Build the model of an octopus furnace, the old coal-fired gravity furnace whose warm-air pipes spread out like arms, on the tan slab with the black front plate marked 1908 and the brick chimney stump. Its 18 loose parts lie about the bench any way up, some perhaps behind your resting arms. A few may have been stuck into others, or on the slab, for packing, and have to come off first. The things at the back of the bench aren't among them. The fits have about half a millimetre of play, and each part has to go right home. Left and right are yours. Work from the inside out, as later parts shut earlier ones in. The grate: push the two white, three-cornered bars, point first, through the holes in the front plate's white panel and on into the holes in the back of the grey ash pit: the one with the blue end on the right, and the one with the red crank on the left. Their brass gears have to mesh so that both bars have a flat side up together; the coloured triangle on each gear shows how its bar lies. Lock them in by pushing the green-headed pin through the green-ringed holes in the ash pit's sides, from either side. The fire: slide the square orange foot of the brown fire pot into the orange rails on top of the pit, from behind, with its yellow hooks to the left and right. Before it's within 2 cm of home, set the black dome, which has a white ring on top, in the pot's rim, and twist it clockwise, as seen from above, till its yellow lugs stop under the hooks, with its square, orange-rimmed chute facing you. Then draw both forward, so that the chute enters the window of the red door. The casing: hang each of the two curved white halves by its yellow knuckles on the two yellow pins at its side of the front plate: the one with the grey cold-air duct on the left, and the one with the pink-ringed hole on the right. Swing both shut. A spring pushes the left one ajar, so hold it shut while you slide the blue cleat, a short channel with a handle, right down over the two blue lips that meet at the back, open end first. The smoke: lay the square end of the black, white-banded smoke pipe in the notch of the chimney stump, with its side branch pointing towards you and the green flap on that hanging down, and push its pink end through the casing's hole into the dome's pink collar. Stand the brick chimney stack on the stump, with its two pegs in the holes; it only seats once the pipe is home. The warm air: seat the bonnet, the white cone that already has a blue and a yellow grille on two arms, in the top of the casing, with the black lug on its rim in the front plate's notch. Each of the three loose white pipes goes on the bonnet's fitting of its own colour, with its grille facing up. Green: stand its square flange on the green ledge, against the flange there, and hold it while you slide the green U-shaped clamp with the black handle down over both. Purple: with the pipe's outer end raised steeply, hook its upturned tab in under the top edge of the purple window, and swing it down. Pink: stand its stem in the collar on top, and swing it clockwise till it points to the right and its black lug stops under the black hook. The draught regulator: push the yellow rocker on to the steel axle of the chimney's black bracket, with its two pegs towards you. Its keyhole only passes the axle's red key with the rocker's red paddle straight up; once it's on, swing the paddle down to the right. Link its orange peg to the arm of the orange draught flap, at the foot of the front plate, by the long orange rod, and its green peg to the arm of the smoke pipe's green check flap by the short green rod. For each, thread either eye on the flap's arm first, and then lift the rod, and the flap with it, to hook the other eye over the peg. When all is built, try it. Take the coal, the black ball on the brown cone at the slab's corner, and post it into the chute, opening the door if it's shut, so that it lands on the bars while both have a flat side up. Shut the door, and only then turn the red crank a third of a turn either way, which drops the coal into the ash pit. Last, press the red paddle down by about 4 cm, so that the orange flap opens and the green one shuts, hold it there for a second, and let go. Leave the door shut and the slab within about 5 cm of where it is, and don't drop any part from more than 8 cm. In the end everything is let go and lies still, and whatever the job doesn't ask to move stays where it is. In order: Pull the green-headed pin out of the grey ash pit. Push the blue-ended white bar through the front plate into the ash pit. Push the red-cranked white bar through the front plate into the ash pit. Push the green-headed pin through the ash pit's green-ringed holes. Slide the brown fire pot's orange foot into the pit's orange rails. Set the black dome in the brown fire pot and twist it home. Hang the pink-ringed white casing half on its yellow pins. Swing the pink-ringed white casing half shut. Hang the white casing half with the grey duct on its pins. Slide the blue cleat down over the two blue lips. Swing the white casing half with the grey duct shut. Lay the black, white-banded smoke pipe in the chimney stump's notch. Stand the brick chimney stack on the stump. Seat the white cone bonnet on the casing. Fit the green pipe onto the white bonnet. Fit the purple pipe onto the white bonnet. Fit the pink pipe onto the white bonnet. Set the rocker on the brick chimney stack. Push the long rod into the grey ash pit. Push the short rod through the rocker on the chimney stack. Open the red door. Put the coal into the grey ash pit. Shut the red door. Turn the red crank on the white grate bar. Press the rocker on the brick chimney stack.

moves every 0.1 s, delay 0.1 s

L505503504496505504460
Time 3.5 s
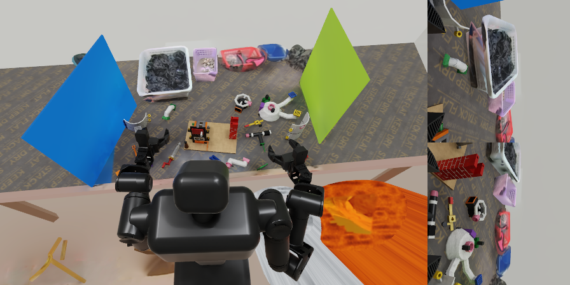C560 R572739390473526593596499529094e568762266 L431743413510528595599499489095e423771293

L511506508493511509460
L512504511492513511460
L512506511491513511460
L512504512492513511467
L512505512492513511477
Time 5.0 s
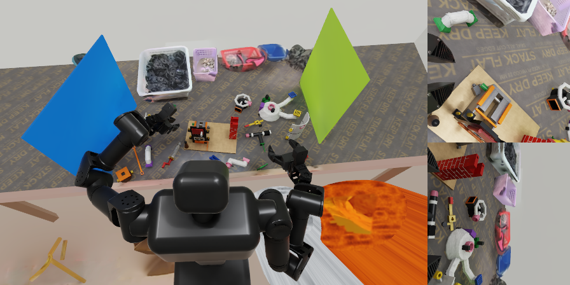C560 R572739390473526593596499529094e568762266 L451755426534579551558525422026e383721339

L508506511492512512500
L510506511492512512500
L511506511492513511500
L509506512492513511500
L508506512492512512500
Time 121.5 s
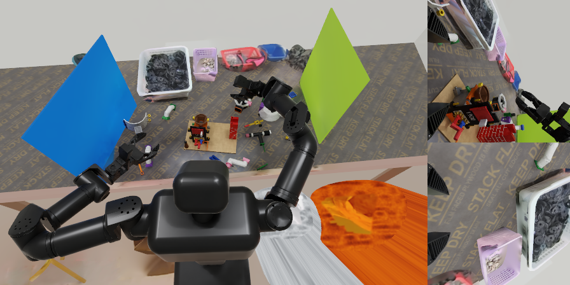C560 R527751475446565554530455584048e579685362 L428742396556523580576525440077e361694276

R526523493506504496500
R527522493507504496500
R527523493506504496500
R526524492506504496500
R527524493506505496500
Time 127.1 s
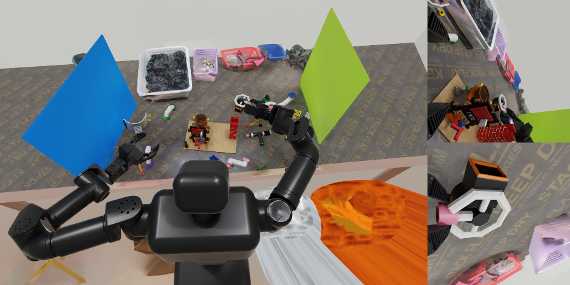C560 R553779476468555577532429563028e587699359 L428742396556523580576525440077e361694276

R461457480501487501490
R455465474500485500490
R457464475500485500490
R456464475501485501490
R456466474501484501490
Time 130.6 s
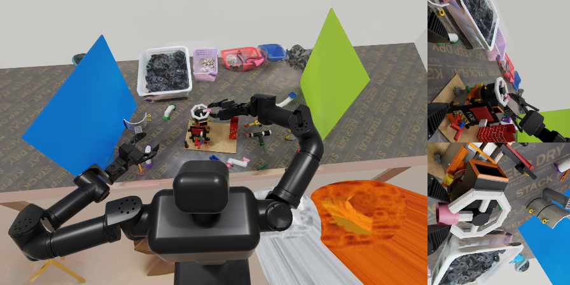C560 R493752443424554536482429568028e584683360 L428742396556523580576525440077e361694276

R499504500
R500504500
R500505500
R500505500
R500503500
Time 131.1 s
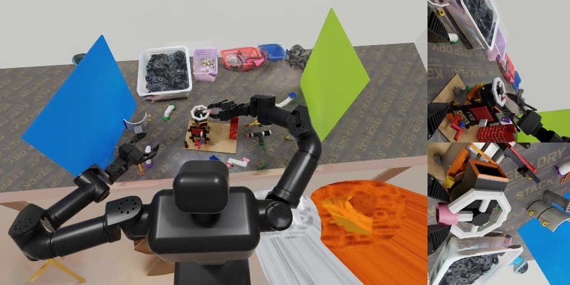C560 R492755443424554535481429568028e583685361 L428742396556523580576525440077e361694276

R500503500
R500503500
R500504500
R500503500
R500504500
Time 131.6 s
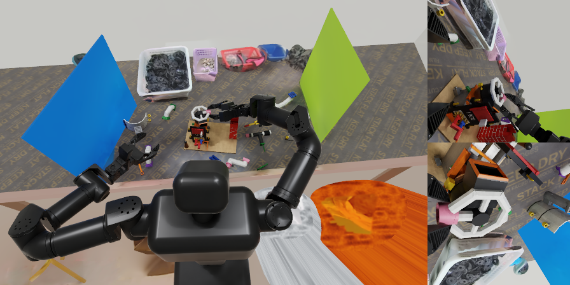C560 R492756444424554535481429568028e582685361 L428742396556523580576525440077e361694276

R500504500
R500504500
R500503500
hold
hold
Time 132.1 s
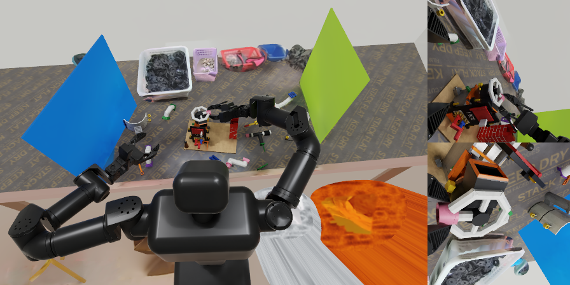C560 R492757444424554535481429568028e582686361 L428742396556523580576525440077e361694276

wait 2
R501501498500503499490
R501500497500507499490
R500500500500500500490
R500500500500500500490
R501501502
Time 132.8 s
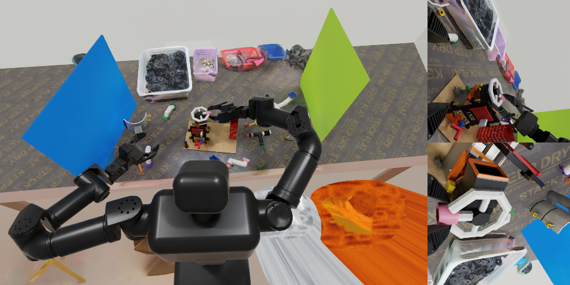C560 R492757444425554538483429568028e583685361 L428742396556523580576525440077e361694276

R501500498
hold
hold
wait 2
R502500500500503500490
R503500499500505499490
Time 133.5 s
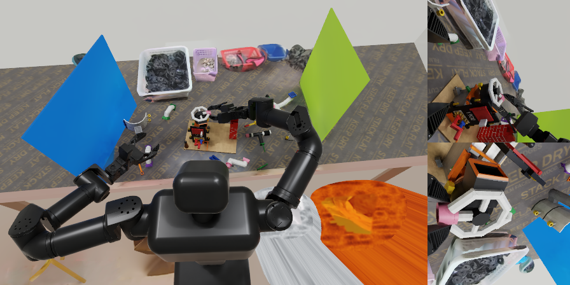C560 R493757443426554540485429569028e583684360 L428742396556523580576525440077e361694276

R502499497500506499490
R502499497500508500490
R502500496500509500490
R501500495500508500490
R501500495500508500490
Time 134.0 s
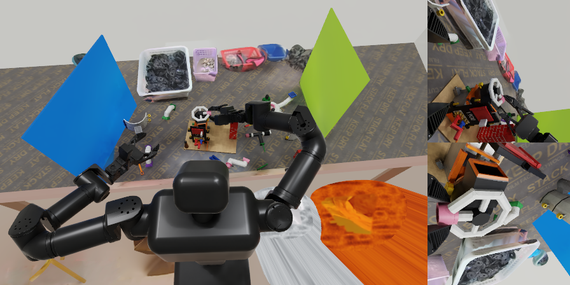C560 R493757442433555550494429570028e585680359 L428742396556523580576525440077e361694276

R501500496500508500490
R501499495500508499490
R501500495500509499490
R501500495500509500490
R500500496501508500490
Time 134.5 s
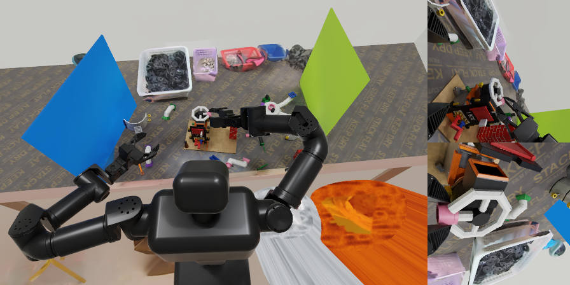C560 R494757440440555558504429571028e585677358 L428742396556523580576525440077e361694276

R500500496501508499490
R500500496500508499490
R500500497500504499490
R500500500500500500490
hold
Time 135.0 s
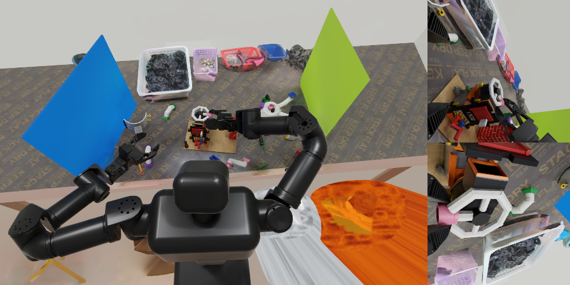C560 R494757439447555565512429570029e584676358 L428742396556523580576525440077e361694276

hold
hold
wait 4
R500500501500499499490
R499499501499498498490
R500499502499497498490
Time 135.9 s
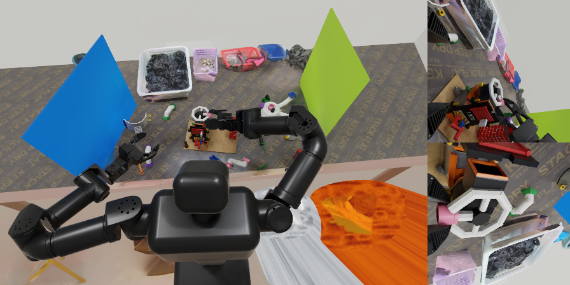C560 R494757439447556564510429570028e584676358 L428742396556523580576525440077e361694276

hold
hold
R500500498
R500500496
R499500495
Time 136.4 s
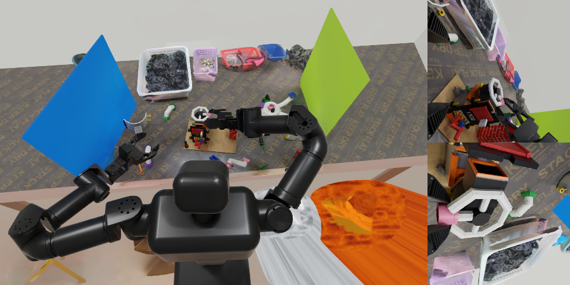C560 R494757439446556562508430571028e584675358 L428742396556523580576525440077e361694276

R500500495
R500500494
R500500495
R500500495
R500500495
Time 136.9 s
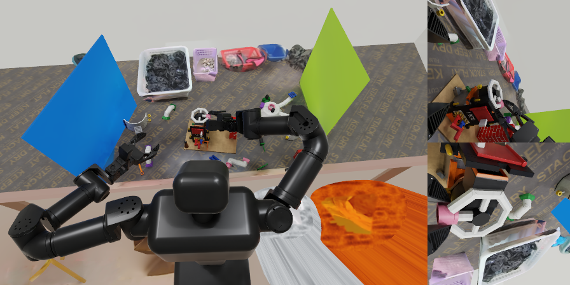C560 R493757436446556562508429570028e585675357 L428742396556523580576525440077e361694276

R500500495
R500500495
R500500494
R500500495
R500500496
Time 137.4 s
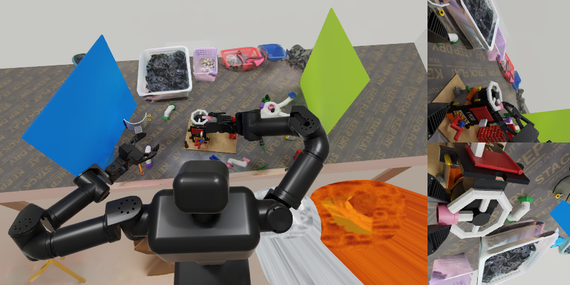C560 R493757434446556562508429570028e585674357 L428742396556523580576525440077e361694276

R500500496
R500500496
R500500496
R500500496
R500500496
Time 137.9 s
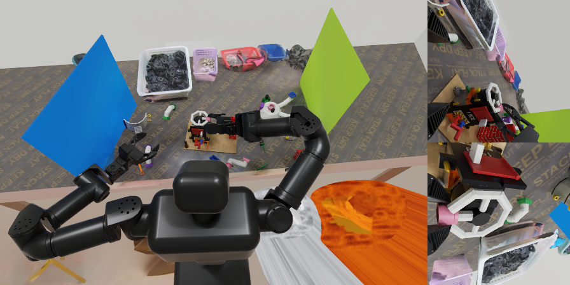C560 R493757432446556562508429570028e585674357 L428742396556523580576525440077e361694276

R500500496
R500500500
hold
hold
hold
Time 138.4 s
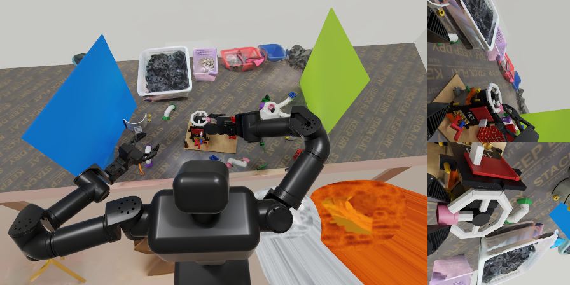C560 R493757432446556563508429570028e586674357 L428742396556523580576525440077e361694276

hold
R500500499501500500514
R500500499501500500512
R500500499500500500510
hold
hold
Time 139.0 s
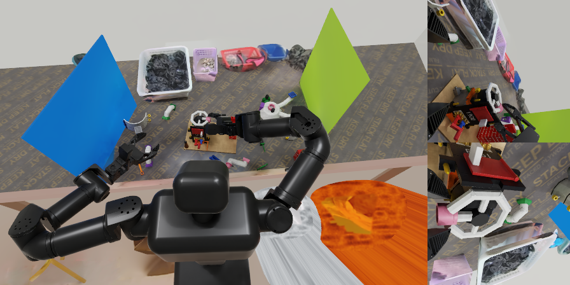C560 R493757432446556563508429570038e586673356 L428742396556523580576525440077e361694276

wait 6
R504497496
R508493492
R509490491
R509491490
R509491489
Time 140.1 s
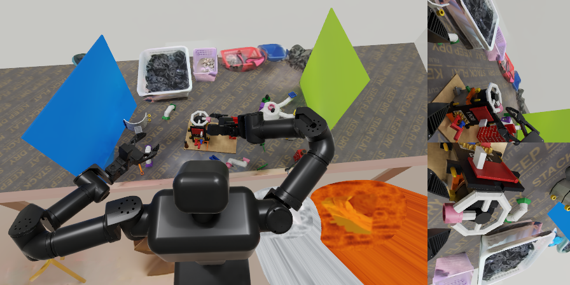C560 R495754429446556563508429570038e589672353 L428742396556523580576525440077e361694276

R509491489
R519489494499498496483
R530489498498497492483
R535486502498497491487
R534486501497497491495
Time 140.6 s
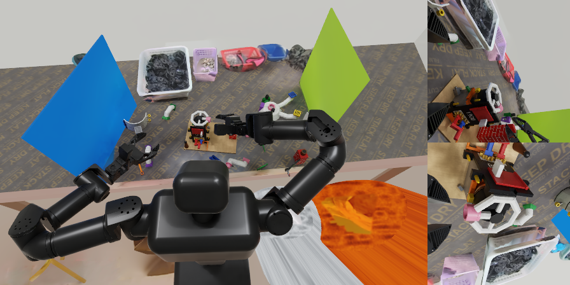C560 R505749425448562559500431572025e596667346 L428742396556523580576525440077e361694276

R534485502498497492500
R535485503498497492500e518497479
R536486503498497492500e517498480
R535485503498497492500
R535485502498497491500
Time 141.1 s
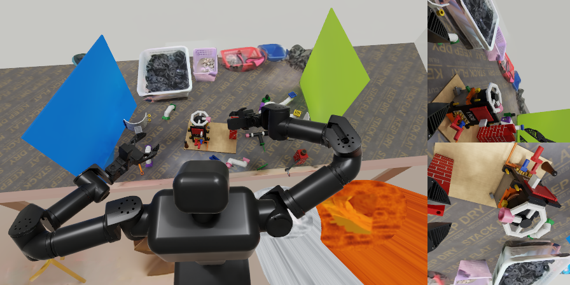C560 R523743424455573552485436576023e604664335 L428742396556523580576525440077e361694276

R535485503498497491500
R535485503498497492500
R536485503498498492500
R536486503497498492500
R535486503497497491500
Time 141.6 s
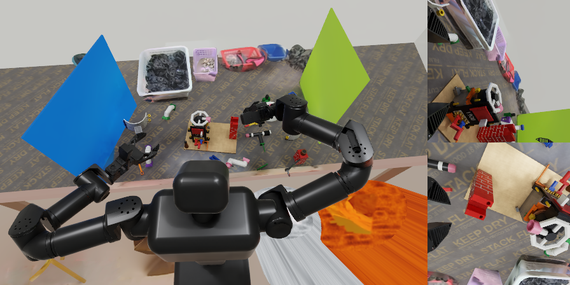C560 R540737423464582545471444578023e608662327 L428742396556523580576525440077e361694276

R536486503498497491500e507504491
R537490503498497491500e507506493
R537494503498497492500
R537496502498497491500
R538502502497497491500
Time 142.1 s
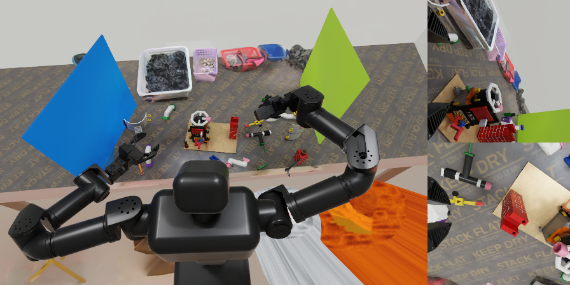C560 R558732423475589538457455578023e610663324 L428742396556523580576525440077e361694276

R537507502497497491500
R538510502497497491500
R537511500496497491500
R537511501497497491500
R537511501497497491500
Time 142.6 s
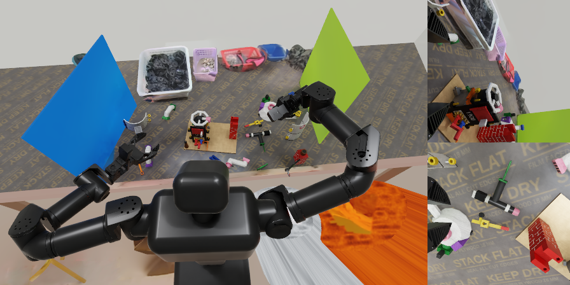C560 R577736423487594531445467577023e610663324 L428742396556523580576525440077e361694276

R537511500496497491500
R537511501497497490500
R538511501497497490500
R537511500496497491500
R537511501496497491500e498507509
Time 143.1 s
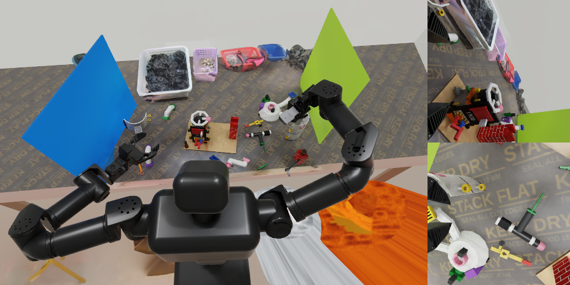C560 R595741422501597525436481574023e609664327 L428742396556523580576525440077e361694276

R535511501497497491500e498507508
R521507501499499495500
R517504500499499495500
R518505500498498495500
R517505500498498496500
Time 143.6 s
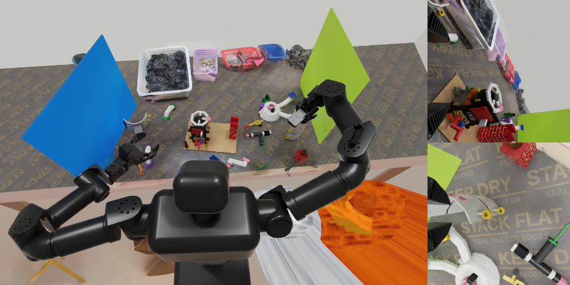C560 R608745422511597522431492572023e608666330 L428742396556523580576525440077e361694276

R515504500499499496500
R512503501499499497500
R509503500499499497500
R508502500
R507502500499499498500
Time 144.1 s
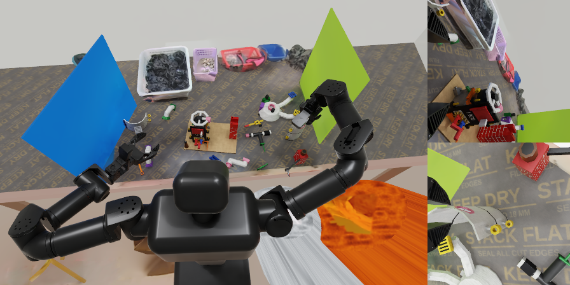C560 R614747422516597520430497571023e607667333 L428742396556523580576525440077e361694276

R507502500
R507502501499500498500
R506501501
R504501500
hold
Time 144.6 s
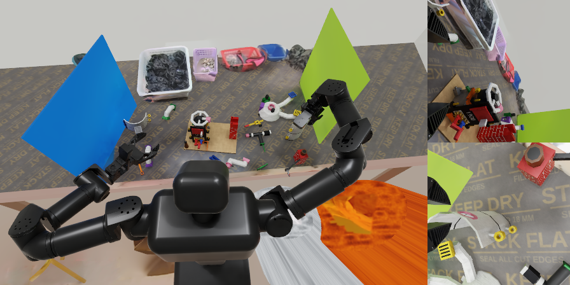C560 R617748422517597519429499571023e607667334 L428742396556523580576525440077e361694276

hold
hold
R503509502500499499500
R504517504
R504518504499500499500
R503512504
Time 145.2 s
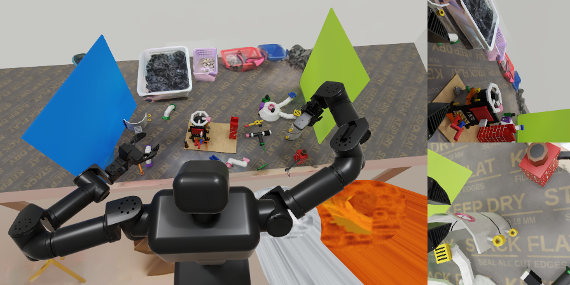C560 R618752423518597519429500570023e606668335 L428742396556523580576525440077e361694276

R502509504
R502508503
R502507502
R501506502
R501505502
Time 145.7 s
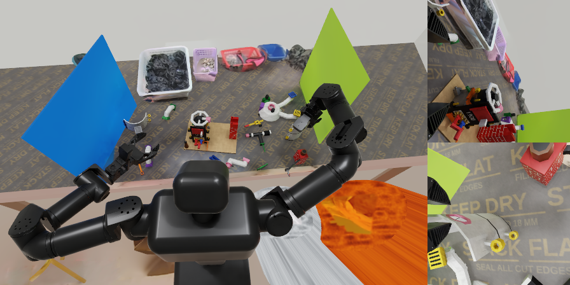C560 R619758424518597518429500570023e605671338 L428742396556523580576525440077e361694276

R501505502
R501505503
R500504503
R500502502
hold
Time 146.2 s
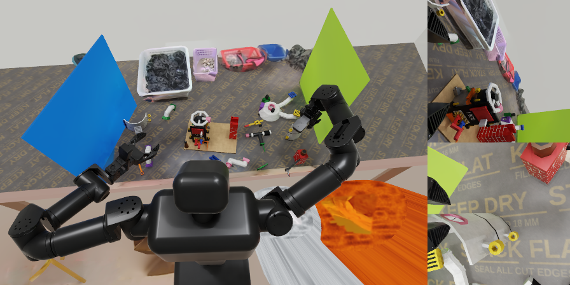C560 R620760424518597518429500570023e605672339 L428742396556523580576525440077e361694276

hold
hold
R500499501500500500478
R500499500500500500478
R499500500500500500485
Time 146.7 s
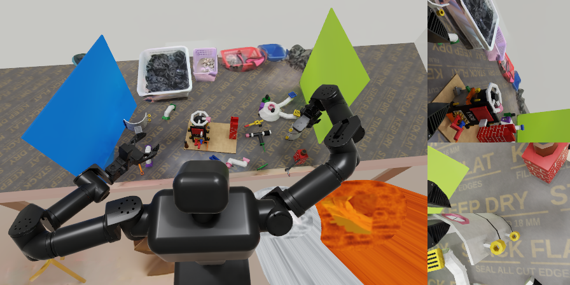C560 R620760425519597518429500570010e605671339 L428742396556523580576525440077e361694276

hold
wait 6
R500477500
R500453500
R501438504
R501439504
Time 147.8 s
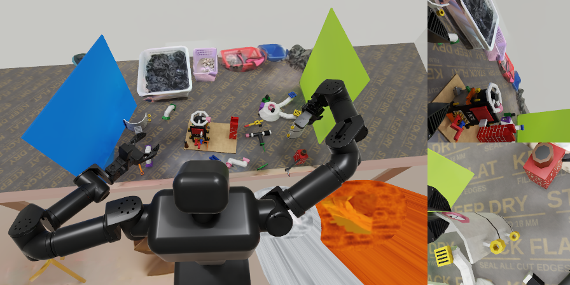C560 R619746424519597517429501570005e603668338 L428742396556523580576525440077e361694276

R501440504
R501440504
R498440504
R495441503502500499496
R482460503502498499496
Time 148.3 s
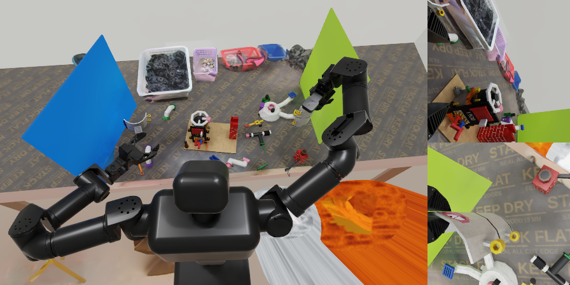C560 R618720424519597517428501570005e599661339 L428742396556523580576525440077e361694276

R471479503502497500496
R464488501500496500496
R463492501500496500496
R463497501500496500496
R463499500500496500496e499494495
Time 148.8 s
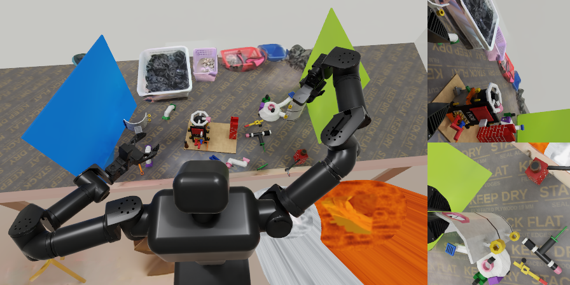C560 R603711425518596519425501566005e596655337 L428742396556523580576525440077e361694276

R476498500e501497497
R475498501501497501496
R470499501501497500496
R462499501501496500496
R474498501500497500496
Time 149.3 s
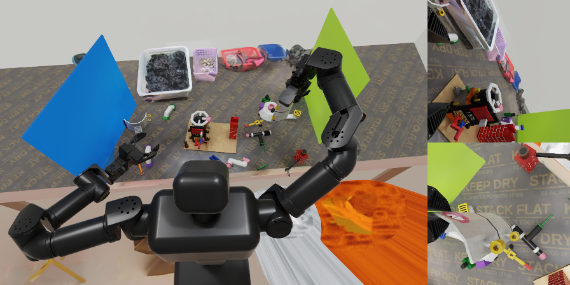C560 R588711426517596520422501562005e594652336 L428742396556523580576525440077e361694276

R475498501500497500496
R469499501500497500496
R461499500500496501496
R476498501501497501496
R476499501501497500496
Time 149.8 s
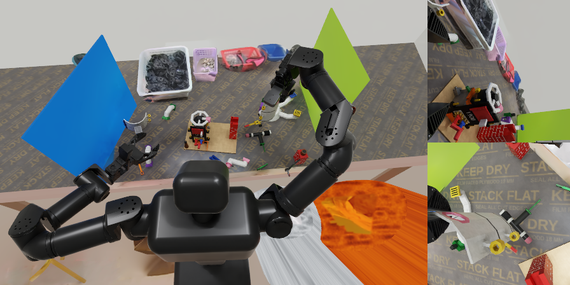C560 R573711426516597521418501558005e589648338 L428742396556523580576525440077e361694276

R469499502501497500496
R461498501500496500496
R476499501
R476500501500497500496
R469500501500497500496e491500507
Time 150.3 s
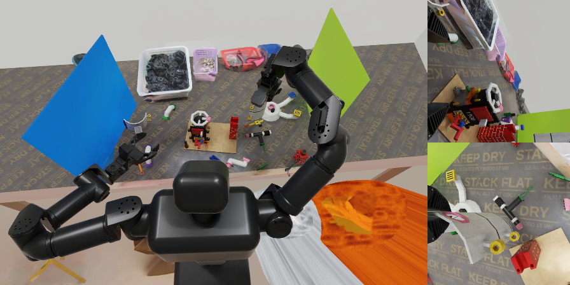C560 R560711427515596522416501554005e584646340 L428742396556523580576525440077e361694276

R461500500500496500496e487499508
R475500500
R475499501500497500496
R469499502501497501496
R461499501501496501496
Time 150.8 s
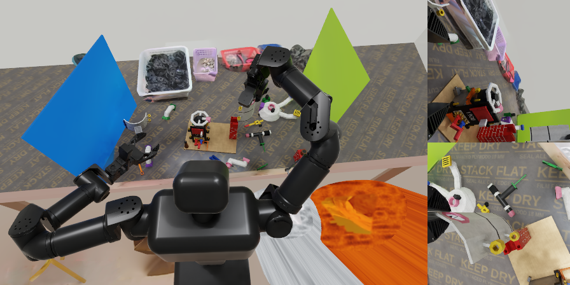C560 R543711428514596523412501548005e577646344 L428742396556523580576525440077e361694276

R476500501
R476500501500498500496
R470499502500497500496
R461499501500496500496
R476499502
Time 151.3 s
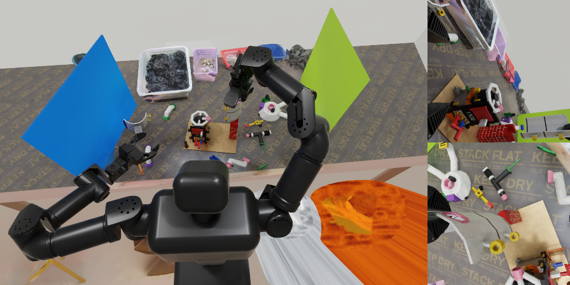C560 R527711428512596523410501543005e569645347 L428742396556523580576525440077e361694276

R479508502501498500496
R476516502501498500496
R471521500500497500496e490511512
R483526500e499513511
R492534499
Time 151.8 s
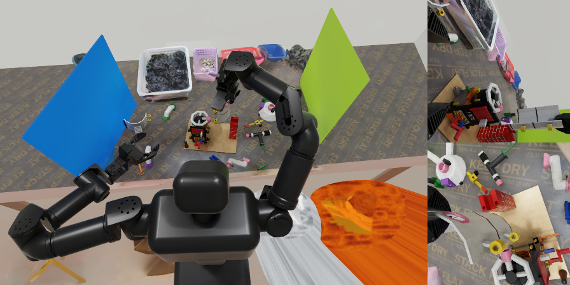C560 R517717429512596525409501541005e563647351 L428742396556523580576525440077e361694276

R499537500
R501524500
R501524500
R500529501
R502538499e506517511
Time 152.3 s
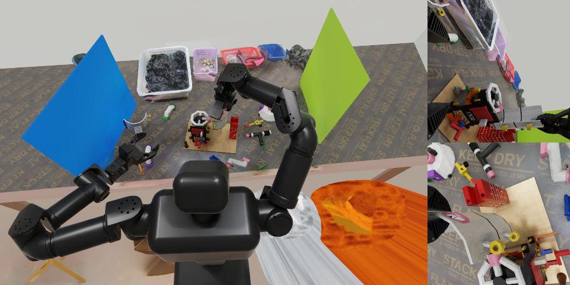C560 R515732429511596525408500540005e564651354 L428742396556523580576525440077e361694276

R501525500e506515509
R495521499
R491519502
R491521500
R493517501
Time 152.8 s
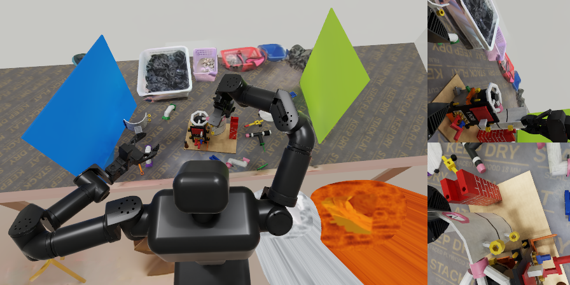C560 R514745429511596524409500540005e564657358 L428742396556523580576525440077e361694276

R496512501
R494507502e500510506
R492504502e500510506
R491502502
R494500503
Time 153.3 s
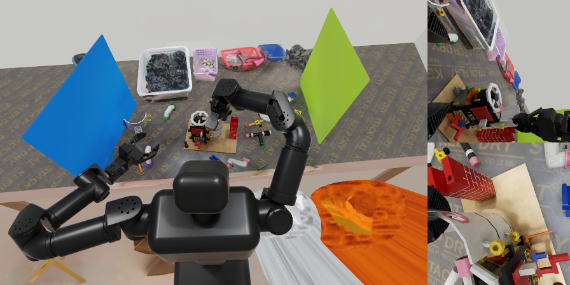C560 R510750429511596524408501540005e562661360 L428742396556523580576525440077e361694276

R494500503
R493501502
R493501502
R495500501e502509504
R497500501e504508503
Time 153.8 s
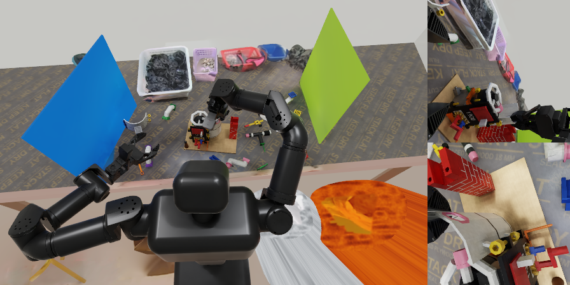C560 R508751430512596524408501540005e561662361 L428742396556523580576525440077e361694276

hold
hold
R500498502
R500498502
R499499501
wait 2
R500500502499498500496
R500501504498496500496
R501502503
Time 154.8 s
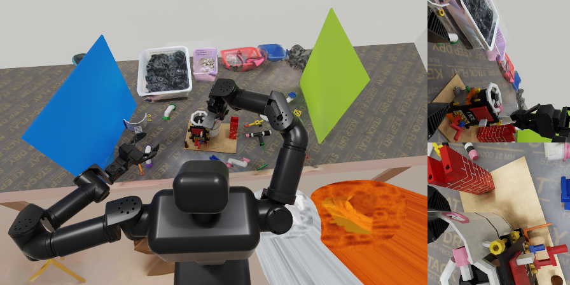C560 R507751430511597524408501538005e562664362 L428742396556523580576525440077e361694276

R501502501
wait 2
R500503499
R500506498501501500496
R500506498
R501505498
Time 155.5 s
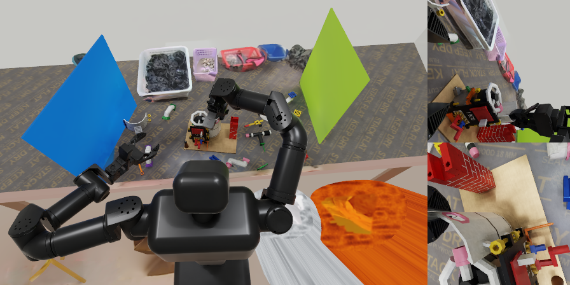C560 R507752431510597524407500538005e561665363 L428742396556523580576525440077e361694276

R501504500
R501505500e504509503
R501505499e505510503
R500505499
R500504499
